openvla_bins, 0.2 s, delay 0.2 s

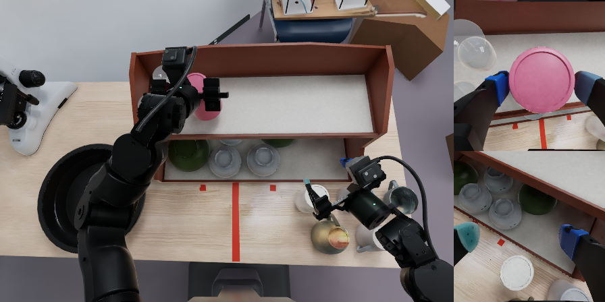R 219 48 602, -36 -50 79, 87 -48 9, 87. L -65 -133 584, 20 -35 91, 98 3 -20, 64. Camera 850, -6 -28 -96

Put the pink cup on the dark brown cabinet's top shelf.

128 128 128 128 128 128 242 133 116 135 124 120 126 65
